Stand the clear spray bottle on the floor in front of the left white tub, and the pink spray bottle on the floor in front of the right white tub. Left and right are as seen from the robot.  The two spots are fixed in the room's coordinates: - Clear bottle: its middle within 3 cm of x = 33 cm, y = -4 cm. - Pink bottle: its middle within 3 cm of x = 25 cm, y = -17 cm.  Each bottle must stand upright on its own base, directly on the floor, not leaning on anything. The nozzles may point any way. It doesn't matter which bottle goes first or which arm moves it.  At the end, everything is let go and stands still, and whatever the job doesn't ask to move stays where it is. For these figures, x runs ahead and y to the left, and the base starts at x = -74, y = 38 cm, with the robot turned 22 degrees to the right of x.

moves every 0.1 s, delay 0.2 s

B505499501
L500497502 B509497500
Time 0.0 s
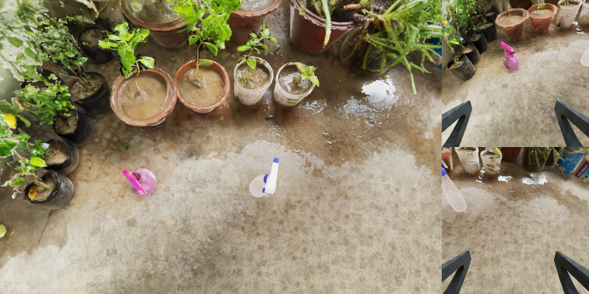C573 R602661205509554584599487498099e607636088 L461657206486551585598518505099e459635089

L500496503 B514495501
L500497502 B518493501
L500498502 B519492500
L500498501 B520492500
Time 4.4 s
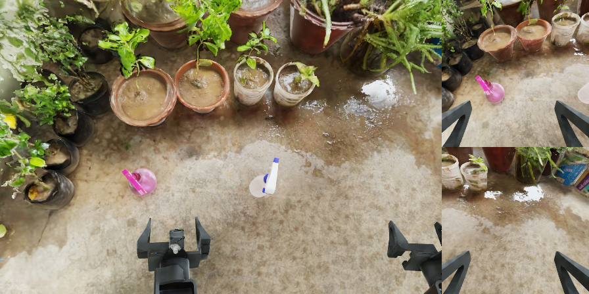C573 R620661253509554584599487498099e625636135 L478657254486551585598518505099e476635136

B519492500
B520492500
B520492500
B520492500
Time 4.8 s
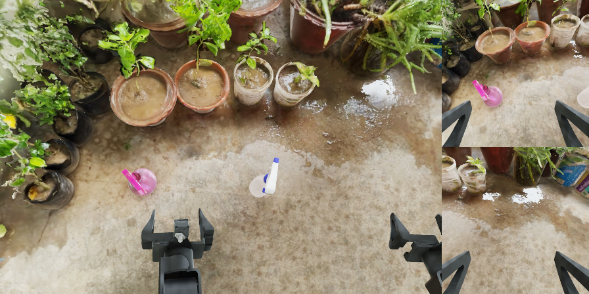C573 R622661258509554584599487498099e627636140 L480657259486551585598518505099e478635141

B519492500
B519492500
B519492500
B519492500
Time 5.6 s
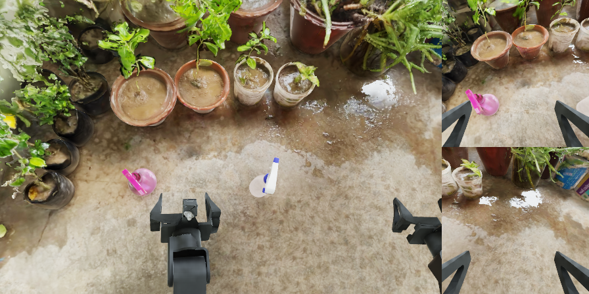C573 R625661267509554584599487498099e630636149 L484657268486551585598518505099e482635150

B520492500
B520492500
B520492500
B519492500
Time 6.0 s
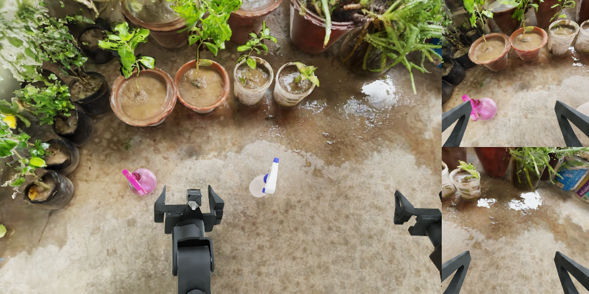C573 R627661271509554584599487498099e632636154 L485657272486551585598518505099e483635154

B519492500
B519492500
B519492500
B519492500
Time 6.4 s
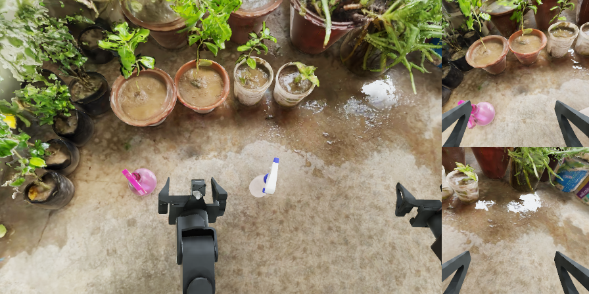C573 R629661276509554584599487498099e634636158 L487657277486551585598518505099e485635159

B519492500
B519492500
B519492500
B520492500
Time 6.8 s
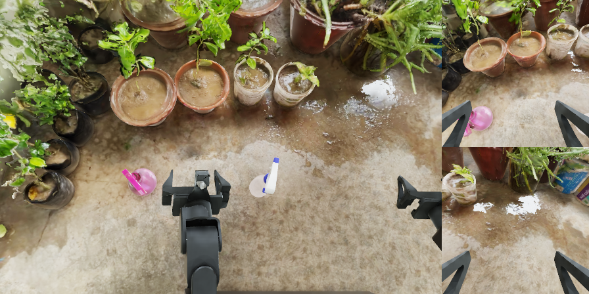C573 R630661281509554584599487498099e636636163 L489657282486551585598518505099e487635163

B520492500
B520492500
B519492500
B519492500
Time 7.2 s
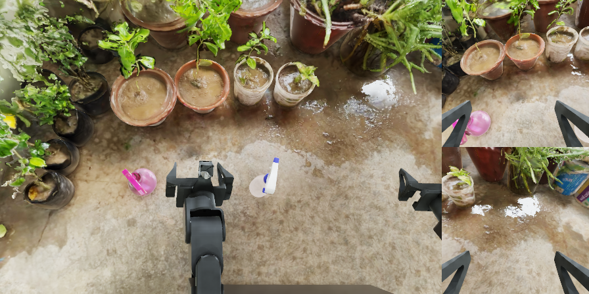C573 R632661285509554584599487498099e637636168 L491657286486551585598518505099e488635168

B519493500
B519493500
B519493500
B519492500
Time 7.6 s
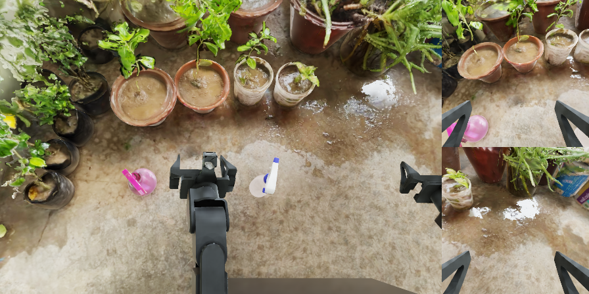C573 R634661290509554584599487498099e639636172 L492657291486551585598518505099e490635173

B519492500
B519492500
B520492500
B520492500
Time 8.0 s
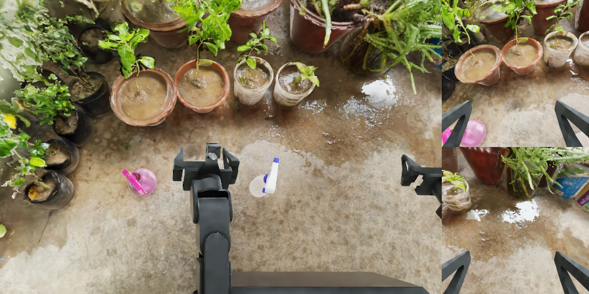C573 R635661294509554584599487498099e641636177 L494657295486551585598518505099e492635177

B520492500
B519492500
B519492500
B519492500
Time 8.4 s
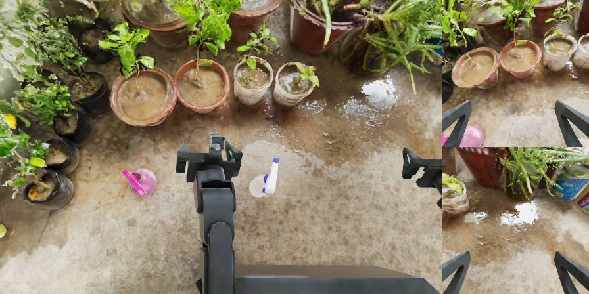C573 R637661299509554584599487498099e642636181 L496657300486551585598518505099e493635182

B519492500
B519492500
B519492500
B519492500
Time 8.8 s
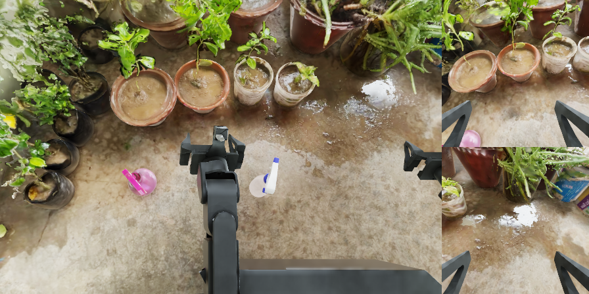C573 R639661304509554584599487498099e644636186 L497657305486551585598518505099e495635186

B519492500
B515494500
B510496500
B506497500
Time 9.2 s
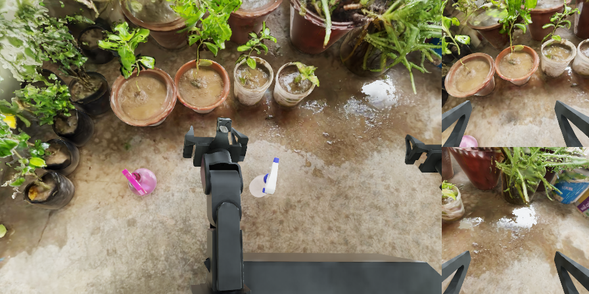C573 R640661308509554584599487498099e646636190 L499657309486551585598518505099e497635190

hold
hold
hold
hold
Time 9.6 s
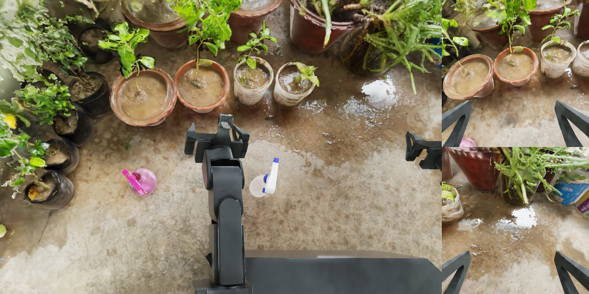C573 R641661309509554584599487498099e646636191 L499657310486551585598518505099e497635191

L510495491497502499500
L520490482493504498500
L529486479494505497500
L534493476494505496500
L537498475494506496500
L529498483496505496500
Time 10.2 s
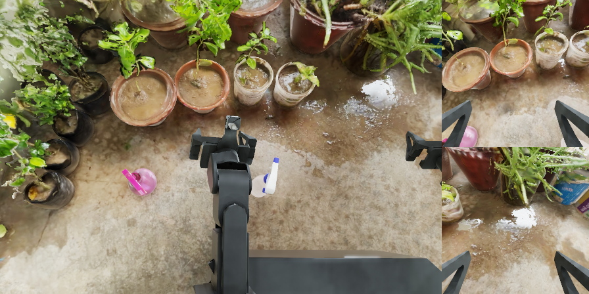C573 R641661309509554584599487498099e646636191 L506654303490561579599517500099e498635189

L526501483496504496500
L529505480494504496500
L538509474492505495500
L530506482494504496500
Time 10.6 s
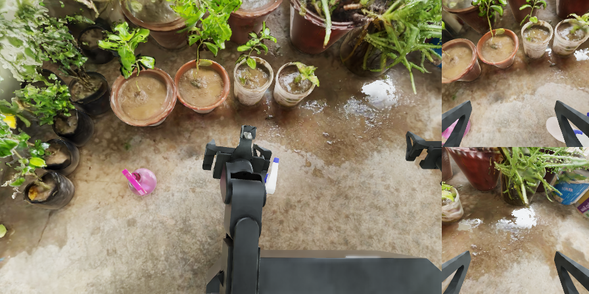C573 R641661309509554584599487498099e646636191 L515655295496568574599514493099e500636185

L527504484495504496500
L528507480494505496500
L533509477493505496500
L527508481494504496500
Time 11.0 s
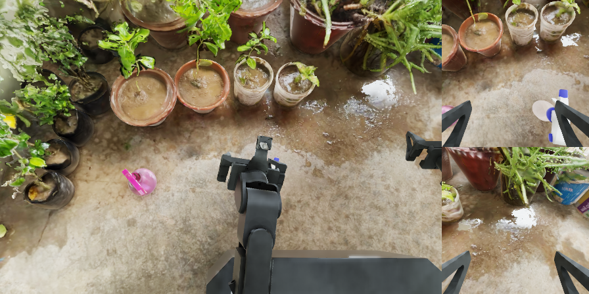C573 R641661309509554584599487498099e646636191 L524659288502574567599509487099e504637181

L522503487497503496500
L518503488497503497500
L520504487496503497500
L518503489497502497500
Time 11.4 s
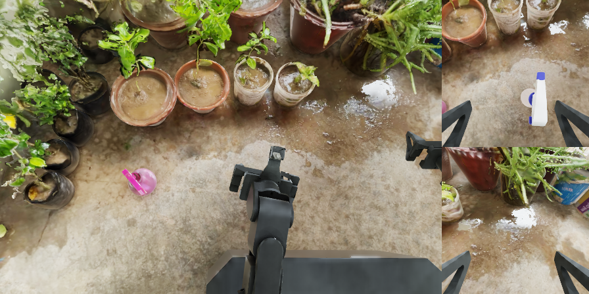C573 R641661309509554584599487498099e646636191 L531662282506579561598506482099e506637178

L516501492498502497500
L512502493498501498500
L511501494
L513501494498502498500
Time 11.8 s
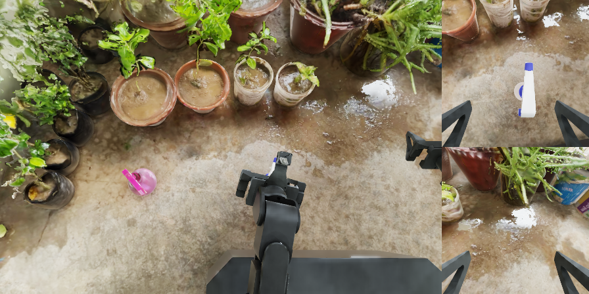C573 R641661309509554584599487498099e646636191 L534663279508581558598504480099e507638177

L514502493498502497500
L512501494499501498500
L511501494
L509500496e499500499
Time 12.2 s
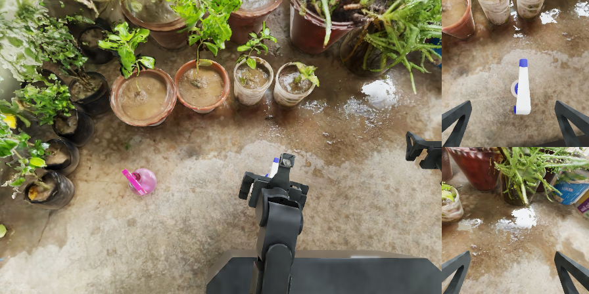C573 R641661309509554584599487498099e646636191 L536664277510582556598503479099e508638176

L506498498e498500500
L505498498
L501498499
L502499499
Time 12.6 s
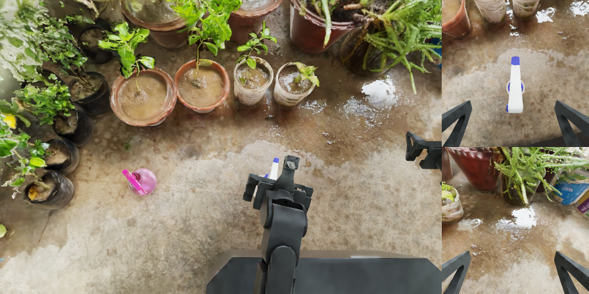C573 R641661309509554584599487498099e646636191 L538664277511582556598501479099e509638176

L502499499
L501499499
L501499499
L501499499
L501499499
L501499499
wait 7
L501511504500501500461
L502520507500501500461
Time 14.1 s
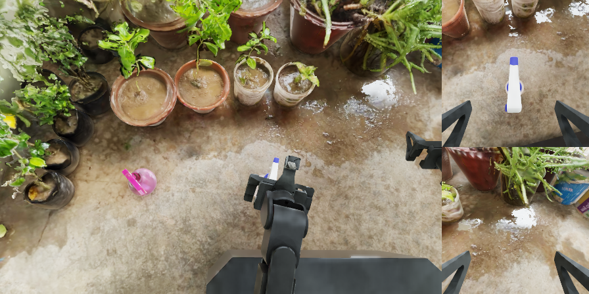C573 R641661309509554584599487498099e646636191 L539664276512582556598501478099e508638176

L501523504498500500476
L501521504
L501517506
L502516506
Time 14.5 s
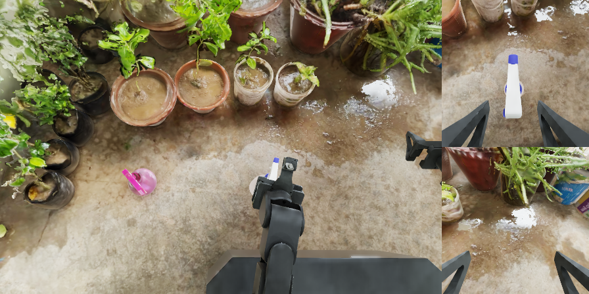C573 R641661309509554584599487498099e646636191 L539670277512582556598500478058e508638176

L502513506
L502510506
L502506505
L503506505
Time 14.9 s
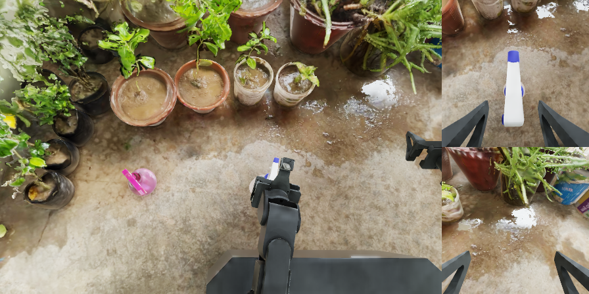C573 R641661309509554584599487498099e646636191 L539675278512582556598500478059e508638177

L503507506
L503508506
L503507506
L504504505e499500508
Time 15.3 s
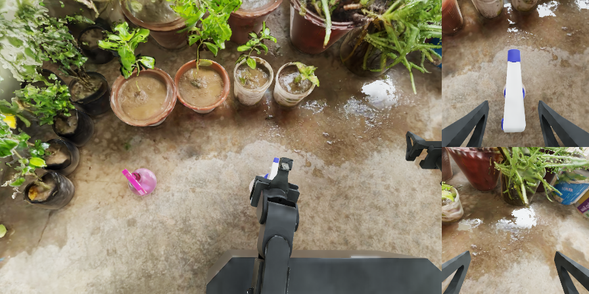C573 R641661309509554584599487498099e646636191 L539677279512582556598500478059e508638178

L504502504e499500507
L502501504
L497501504
L498501504
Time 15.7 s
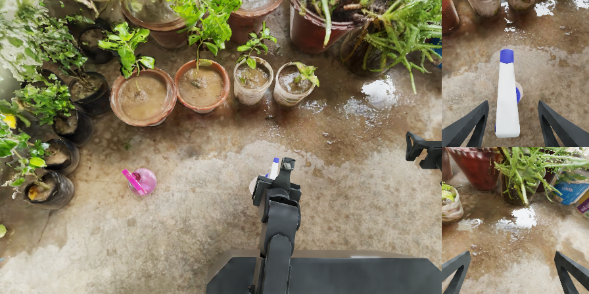C573 R641661309509554584599487498099e646636191 L541678279513582555597500477059e508638179

L498501504
L499501504
L499501504
L498501504
L499501504
L498501504
L499501504
L499501504
L498501504
L498501504
L498501504
L498501504
L499501504
L499500503
L499500502
hold
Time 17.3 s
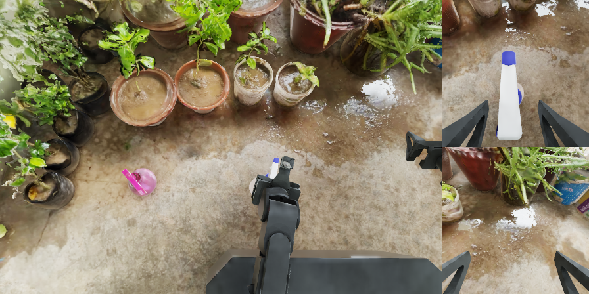C573 R641661309509554584599487498099e646636191 L541678280513582555597500477059e508638179

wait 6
L500500500500500501460
L500500500500500501460
L501500500500501500460
L501500500500501500477
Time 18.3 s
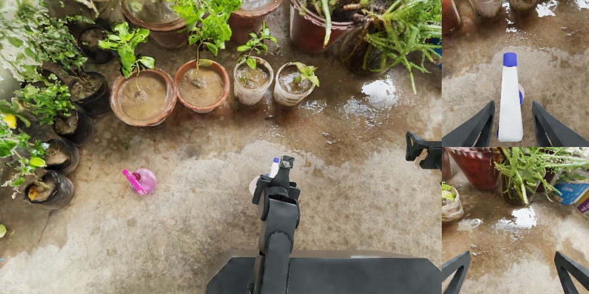C573 R641661309509554584599487498099e646636191 L540678280513582555597500478024e508638180

L500500500500500500478
L500500500500500500478
L500500500500500500478
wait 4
L500486501
L500472502
L499468517502499500490
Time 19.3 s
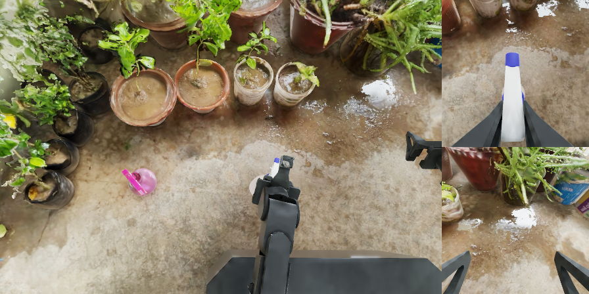C573 R641661309509554584599487498099e646636191 L540678280512584554597500478023e508638181

L498467533504498499490
L498469542504498499490
L498480541503497499490
L499492538501498498490
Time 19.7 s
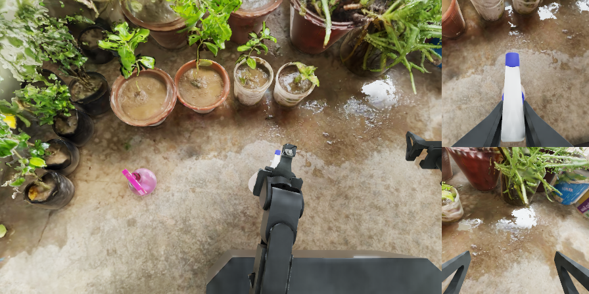C573 R641661309509554584599487498099e646636191 L539669289510583554598502479023e508637188

L499498536500498498490
L501497525
L503496526
L503498531501498498490
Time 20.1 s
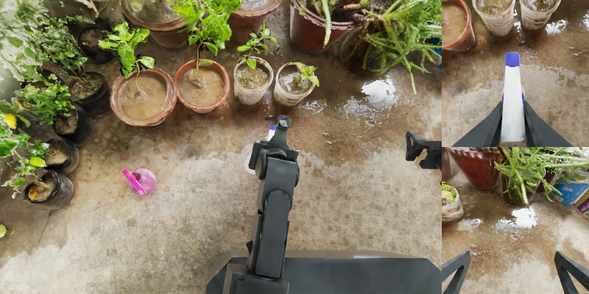C573 R641661309509554584599487498099e646636191 L536667302508583555598503482023e508636201

L502496540501498498490
L506494528501499497490
L508496526501499497490
L508500530500499497490
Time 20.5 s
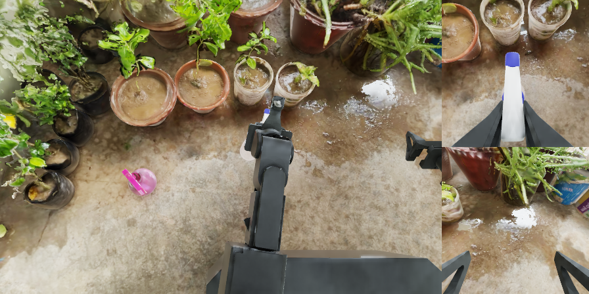C573 R641661309509554584599487498099e646636191 L533667314506583555599504484023e508633212

L507499538500498497490
L508494528501499497490
L510499525500499497490e504487526
L510507527500499497490e505485529
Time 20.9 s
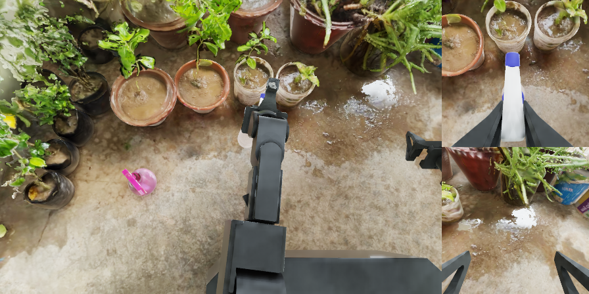C573 R641661309509554584599487498099e646636191 L531667326505583556599504486023e508629223

L507507531
L506502525
L508506516
L511512509500500498490
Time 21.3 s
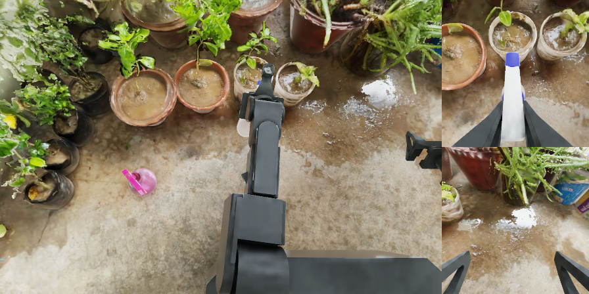C573 R641661309509554584599487498099e646636191 L530670336505583556599502488023e509623232

L512513506
L515508505
L516502507
L516496507
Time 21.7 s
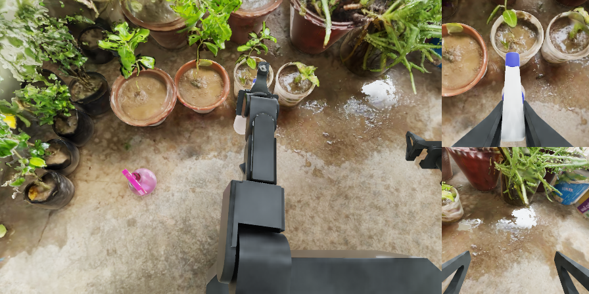C573 R641661309509554584599487498099e646636191 L528677338504584555599503489023e509620237

L516497506
L517500504
L517501503
L517501503
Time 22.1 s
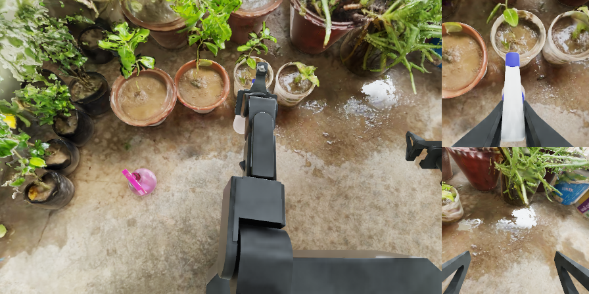C573 R641661309509554584599487498099e646636191 L528678339504583555599503490023e509619238

L517500502
L517500501
L517500500
L517500499
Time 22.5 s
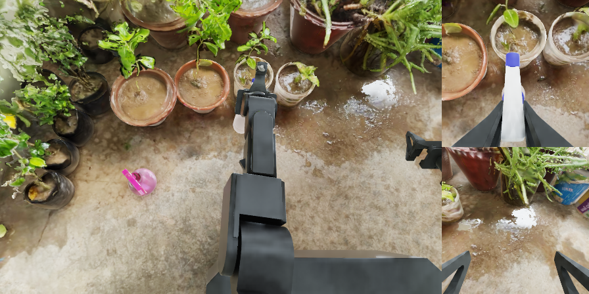C573 R641661309509554584599487498099e646636192 L528678340504583556599503490023e509619239

L517500499
L517500499
L517500499
L517500499
L517500499
L516500499
L511500499
L503500499
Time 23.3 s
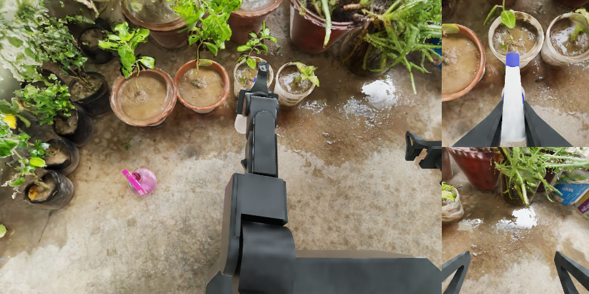C573 R641661309509554584599487498099e646636192 L531678340505583556599501489023e510619239

L497500500
L497500500
L497500500
L497500500
L497500500
L497500500
L497500500
L497500500
L497500501
L497499501
L498500500
L498501499
L497500500
L497500500500500501540
L498501500500500501540
L497487495500500501540
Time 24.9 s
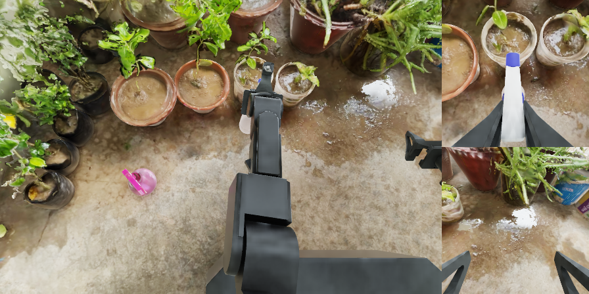C573 R641661309509554584599487498099e646636192 L532678340506582556599500488028e511619239

L496473489499500501540
L489457483503496500527
L476452477504491501513
L465464478505490502500
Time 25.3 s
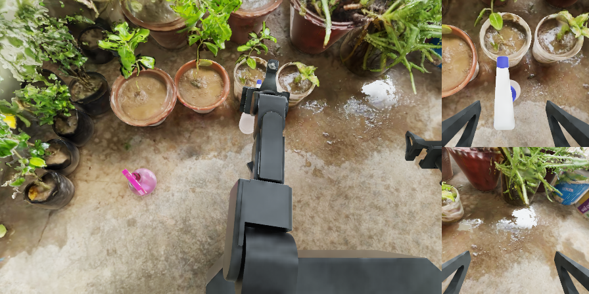C573 R641661309509554584599487498099e646636192 L534670335506584554599500489088e511622234

L460477483505491501500
L456487482503490502500
L467493486501493502500
L469499486501494503500
